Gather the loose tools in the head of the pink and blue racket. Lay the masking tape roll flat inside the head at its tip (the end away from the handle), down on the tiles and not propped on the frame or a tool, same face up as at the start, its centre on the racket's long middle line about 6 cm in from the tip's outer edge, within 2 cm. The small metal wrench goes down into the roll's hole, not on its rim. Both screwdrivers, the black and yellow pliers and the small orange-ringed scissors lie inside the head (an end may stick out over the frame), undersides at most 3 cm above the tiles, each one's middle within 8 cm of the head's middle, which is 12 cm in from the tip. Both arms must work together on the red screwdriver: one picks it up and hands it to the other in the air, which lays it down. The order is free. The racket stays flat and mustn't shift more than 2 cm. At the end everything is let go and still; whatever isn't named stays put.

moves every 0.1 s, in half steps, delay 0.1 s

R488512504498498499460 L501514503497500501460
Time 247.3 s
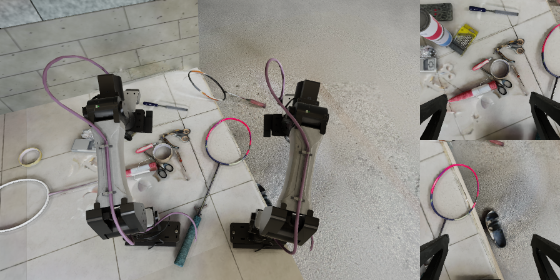C560 R566671360502588548600499498090 L446671364501588548600499499090

R476524506494496500460 L500528504496502500460
R458542510490492498461 L500554511491504501460
R448550515488492498482 L499566515489504500473
R442558519488494498491 L499574521489506502482
R443558522488496498500 L499576525490508503500
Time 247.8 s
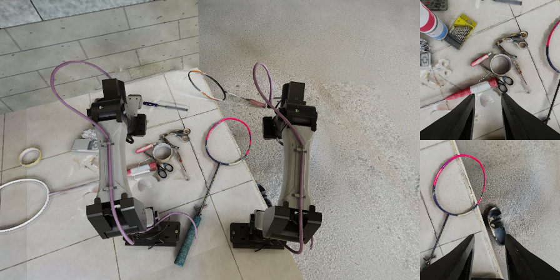C560 R557679361498591541600499507033 L446682364502591541600499499024

R447558523488496498500 L501574526490508503500
R447556523488496498500 L501574526492508504500
R447558523489496496500 L501572526492508504500
R444558520489496496500 L501574526490510503500
R444558520488496498500 L501574526490510503500
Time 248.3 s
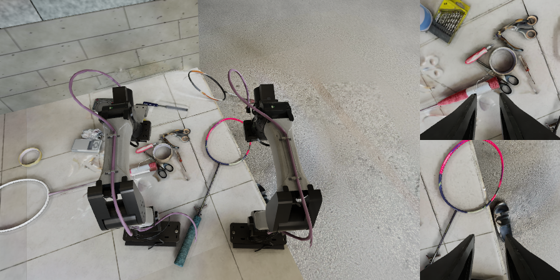C560 R546690364497595532599498514033 L446696366502595533600499495024

R444558520488496498500 L501576526490508503500
R444560520488496498500 L502578522490508503500
R442560519488494498500 L502578522490508503500
R442560519486494497500 L501578522490508503500
R442560519486494497500 L501578522490508503500
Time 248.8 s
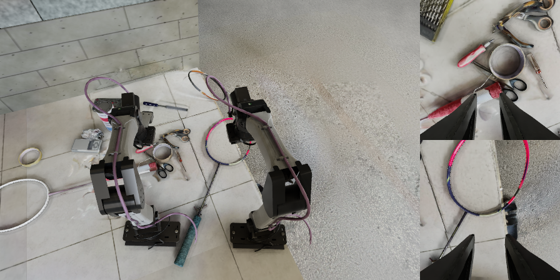C560 R532703368497598522598499522033 L446713370503597523600499491024

R440560518486494497500 L501578522489510500500
R439554520488494498500 L503578520489510502500
R437548521490494498500 L502568518491508501500
R435546525492494499500 L504558512491508501500
R434546523490492498500 L504534508496506500500
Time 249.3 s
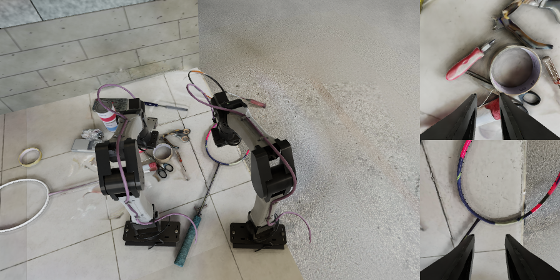C560 R522715370498599511596498528033 L446727373503599516599499488024

R437546520489492500500 L503518503
R454532515491496501500 L503508499
R462526511493496502500 L504506495
R464520510493498502500 L505506493
R463520508493496502500 L505508493
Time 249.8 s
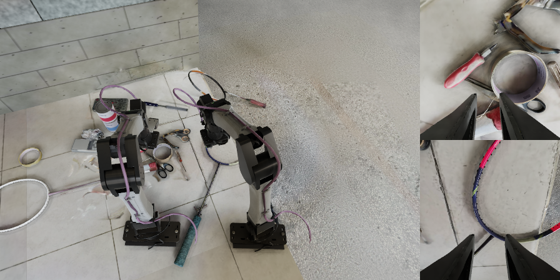C560 R512724374499600506594498533033 L446729374503599516599499486024

R464522504491496501500 L503508492
R475516499494498500500 L503506492
R478510501494498500500 L502504494
R481508499494498500500 L501502496
R481510499494498500500
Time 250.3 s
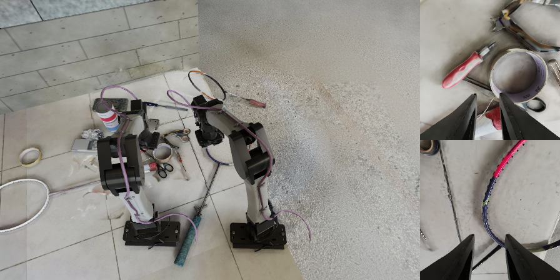C560 R508728376500600504594499535033 L446730374503599515599499485024

R482512496492498499500
R483512494491498501500
R482510496491498501500
R488506493494500500500
R490502492494500500500
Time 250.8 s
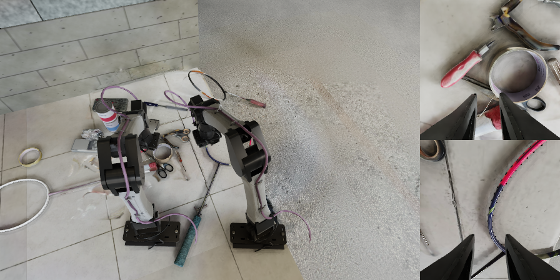C560 R505730377499600503593500537033 L447730373503599514599499485024

R495500490494500500500
R496500492494500500500
R496500492494500500500
R496500492494500500500
R497502490
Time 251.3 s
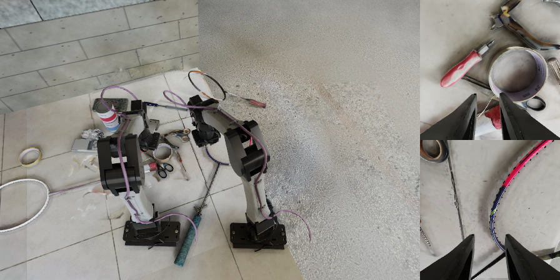C560 R505730377499600502593500537033 L447730373503599514599499485024

R499502491
R501502492
hold
hold
hold
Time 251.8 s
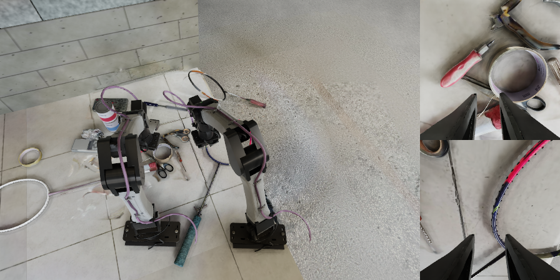C560 R504730376499600500593501537033 L447730373503599514599499485024

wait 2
R499526502 L501528509
R499554502 L503556516
R500568500 L503568516
R501574498 L502566511
R499554502 L501542515
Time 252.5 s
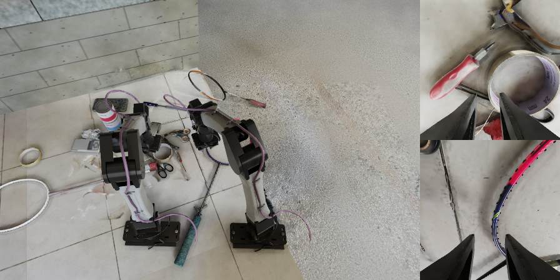C560 R505737375500600498593501537033 L447738374504599511599498485024

R495536507 L500528517508498501500
R498522506 L500516513506498502500
R499516504 L500512506
R501514498 L499508502
R503514497 L500506500
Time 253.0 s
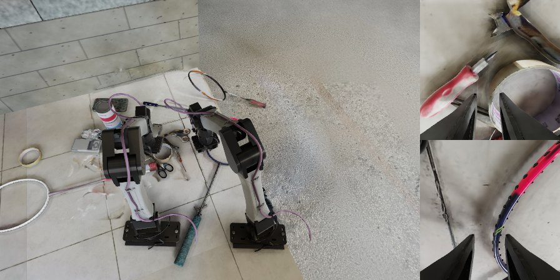C560 R504741376499600500593501537033 L447742376503599513599499484024

R504512495 L500506500
R504512495 L501506498
R500510494 L501506498
R493506495 L501504496
R487504495 L500502500500500500476
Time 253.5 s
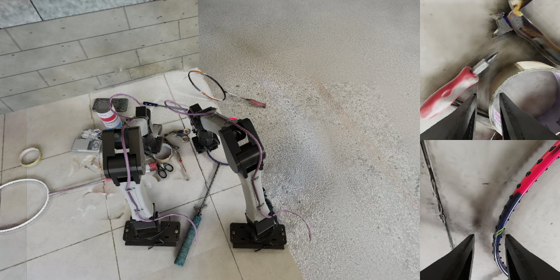C560 R504742376499600500593501537033 L447742376503599514599499485024

R485502494 L500500500500500500476
R485500494 L500500500500500500492
R484498496 L500500500500500500495
R484498496 L499490497500500500495
R484498498 L500478496500500500495
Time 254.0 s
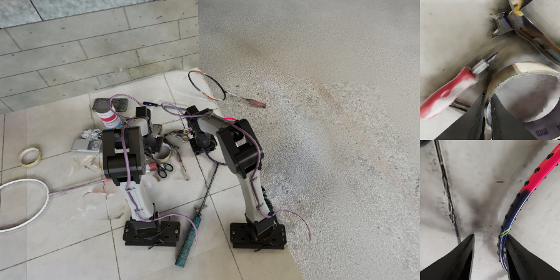C560 R501743374499600499593501537033 L447742376503599514599499485005

R487496500 L499450491
R490496503 L497428490
R494496504 L498420495
R494496504 L496416500
R494496504 L496428499
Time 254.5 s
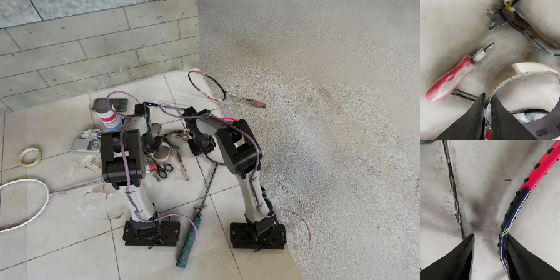C560 R500743373500600499593501537033 L447735375503599513599499485005

R494496504 L497436497
R494496504 L497440497
R496496505 L496444499
R499496504 L495448502
R499496504 L495450502
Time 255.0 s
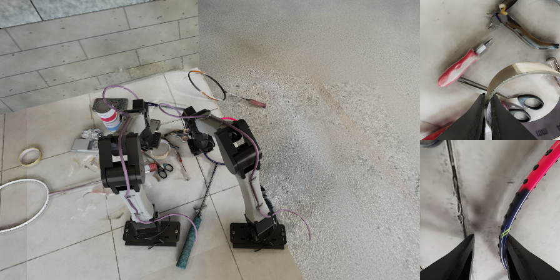C560 R500743374499600500593501537033 L447730373503599511599499485005

L496450505506500500496
L497450503506502500496
L496450505508502501496
L496456505508502501496
L495462507508500501496
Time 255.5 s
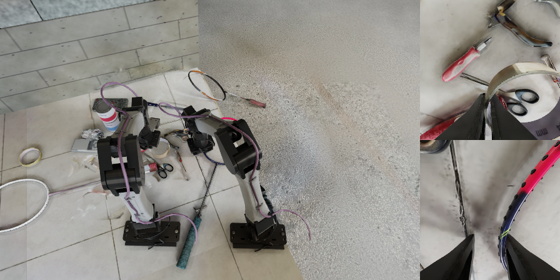C560 R499743374499600500593501537033 L447726373503599511599499485005

L497468509508500501496
L497468509508502501496
L497468509508502501496
L496468511508502501496
L497472509508500501496
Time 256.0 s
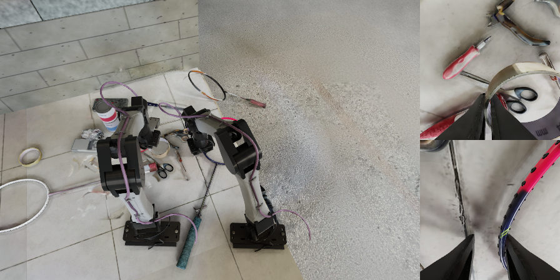C560 R499743374499600500593501537033 L448725372503599511599499485005

L496482505
L498494499
hold
hold
hold
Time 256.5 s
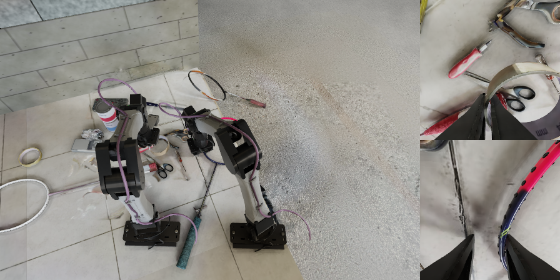C560 R499743374499600500593501537033 L447722373503599514599499485005

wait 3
R506498502
R511496504
R511480504
R510464502
R510436497
R511412493
R511418493
R515426482502510507490
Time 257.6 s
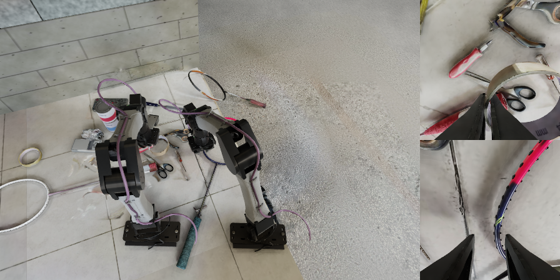C560 R501736374500600498593500536033 L447722373503599514599499485005

R521446467500522513490
R529466449496534518494 L514502507
R534480436492542521500 L529502513500496500496
R528488436495546524500 L551502523500492500496
R521490442499548527500 L570506530498486499496
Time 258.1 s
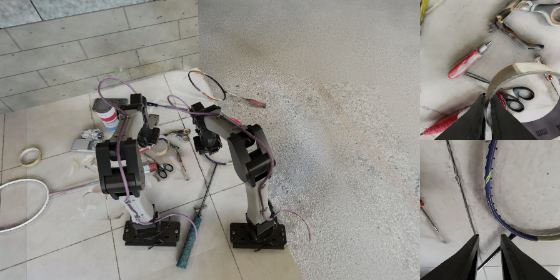C560 R506731365494600495597507522023 L449721374503599515599499486005

R518492445500550528500 L578510531498482499496
R517492449500550528500 L577512528496478500496
R516492451500550528500 L575512528497476501496
R517494449500550528500 L572510531497476501496
R512494455501546526500 L571512526497476503496
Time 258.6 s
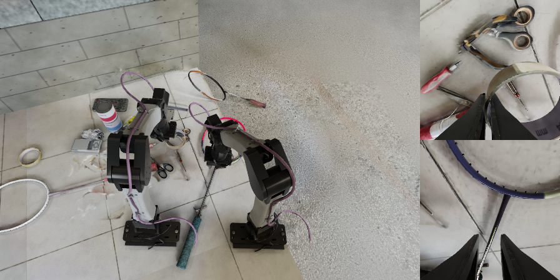C560 R512732351479598494598520491023 L465721381504599516600498491005

R509494465502540524500 L571512526497476503496
R499494485504526518500 L573512522495476502496
R496494499506516513500 L573514522494476504496
R494494504505508508500 L571514522494476504496
R497496503506504507500 L570516519494476504496
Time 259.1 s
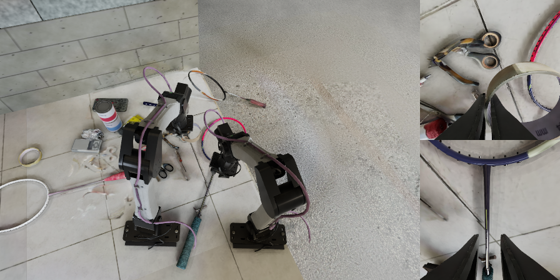C560 R514731345470595497592528472023 L483722389503599517600497502005

R499496502505502504500 L568516517493476506496
R500496500505502504500 L568516517493476506496
R500496500 L570516517493476506496
L569518515492478505496
L567518514491478507496
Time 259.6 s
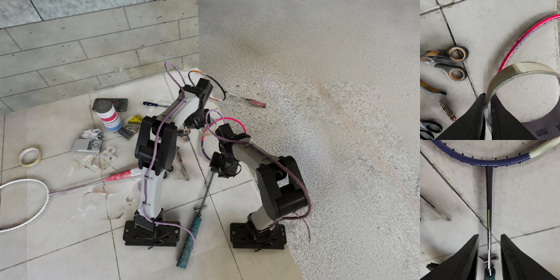C560 R514731345468595499591531472023 L499722395502598517599496513005

L565520513491478507496
L564524511493478508496
L559526507492478510496
L539526497490482509496
L524538494490484509496
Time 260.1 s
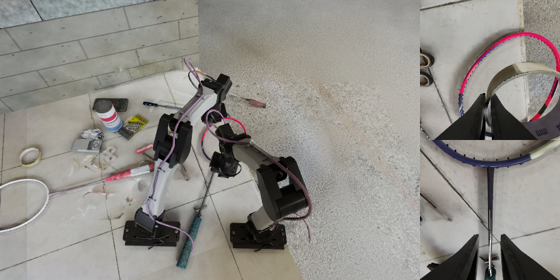C560 R514731345467595500591531472023 L513722401502598518598494521005

L510546489490488511496
L512548491492490510496
L513548494494492511496
L514538492495494509496
L508534495497496508496
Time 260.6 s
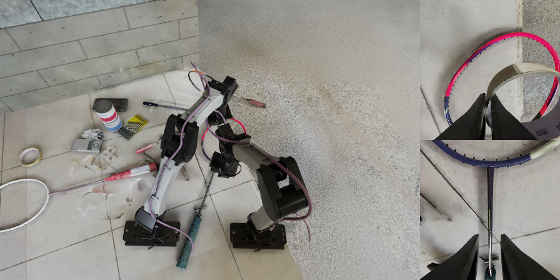C560 R514731345467595500591531472023 L517728402500599515596496527005

L503534492497498508496
L499536491497498508496
L499542491497498509496
L498546489495498509496
L498544489495498509496
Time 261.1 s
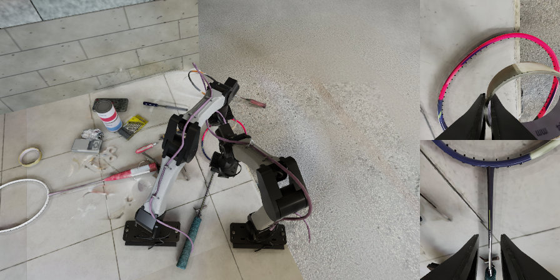C560 R514731345467595500591531472023 L517729403500599516596495528005

L498542489495498509496
L497540486495500509496
L497538486495500509496
L497536486494500511496
L497530486495500509496
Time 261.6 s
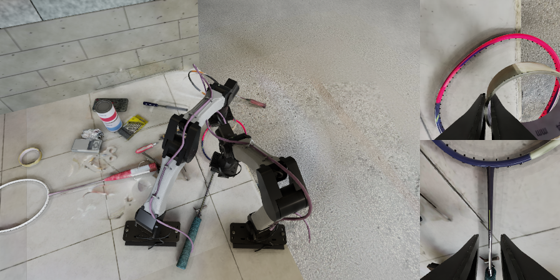C560 R514731345467595500591531472023 L518731403500599516596496528005

L498526489495500509496
L497518490496500505496
L496510494
L495502496
hold
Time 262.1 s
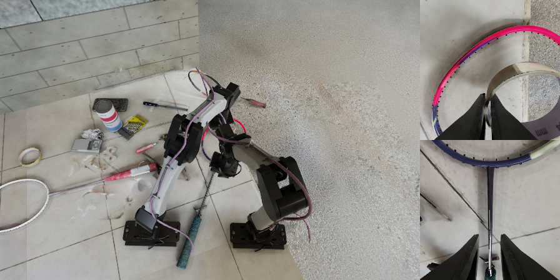C560 R514731345467595500591531472023 L517735401496599513596500528005

L501494503
L500492504
L501492503
L501492503
L501492503
L501492503
L501492503
L501494503
L501504503
L501514503
L501528503
L501538498
L501538498
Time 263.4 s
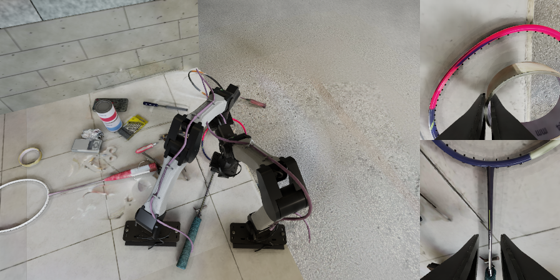C560 R514731345467595500591531472023 L517737401496599514596500528005

L500538500
L500528500
L500522500
L501518498
L498516495
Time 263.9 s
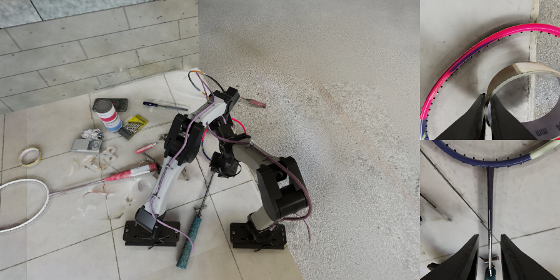C560 R514731345467595500591531472023 L518740402497599515596499528005

L498518495
L496518492
L498516493497500503514
L498514495497500503513
L497510497497500501510
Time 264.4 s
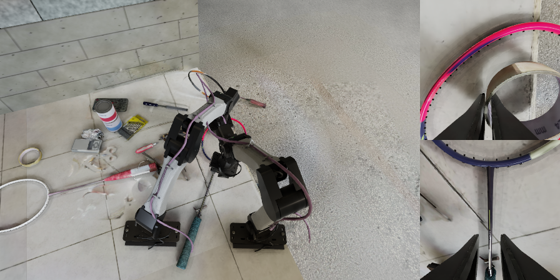C560 R514731345467595500591531472023 L517741401497599515596499528011

L499508497
L498506499
L499504497
L498502499
hold
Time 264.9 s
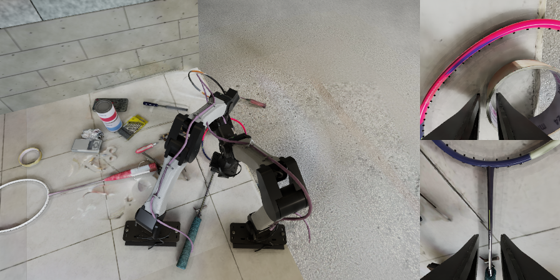C560 R514731345467595500591531472023 L517742401496599514596500528017

L500482500
L501466498
L498436499
L496410499
L495406496
L476414478501496498500
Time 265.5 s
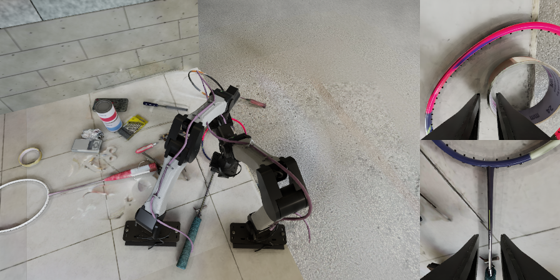C560 R514731345467595500591531472023 L517737401496599513596501528017

L458418463499494497500
R497512501500502500492 L443428451500490496500
R494524500500502500492 L434438452500488494500
R487538500 L432452454501488492500
R482546502 L439462458503488491500
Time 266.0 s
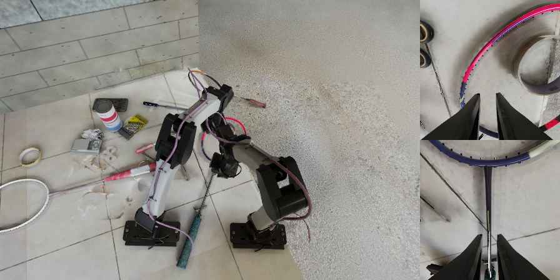C560 R514733344468595499590531470016 L506730390493600507595504532017

R479546505 L442466460504488489500
R478544509 L445464463506488489500
R481534510 L445464463506490489500
R483528511 L445464463506490489500
R488516510 L448468455504490489500
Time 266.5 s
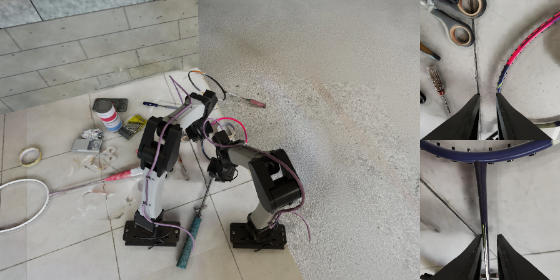C560 R512740344468595498590531470016 L494728381494600503592504539017

R493512506 L450470452503490491500
R497508503 L456472446503490491500
R497506503 L459474442502490490500
R497506501 L466476436502490490500
R497506501 L469478433502490490500
